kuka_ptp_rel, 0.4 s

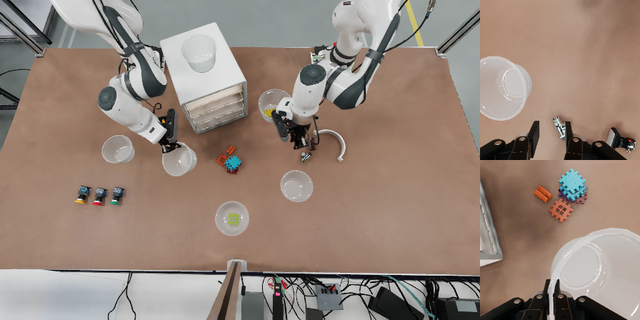R joints -7 6 32 -130 21 144 -85, 495 -246 182, 2 31 -95, 100 7 5, 7. L joints -9 6 -25 -127 17 139 29, 494 241 198, 18 5 -98, -95 -27 -18, 34. Camera 844 38 1050, -31 -2 -95, -1 100 -2

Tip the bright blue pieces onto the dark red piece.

R: PTP_REL {A1 0.50, A2 2.13, A3 -2.96, A4 -4.79, A5 -14.16, A6 10.86, A7 3.15}
R: GRIP(6.2)
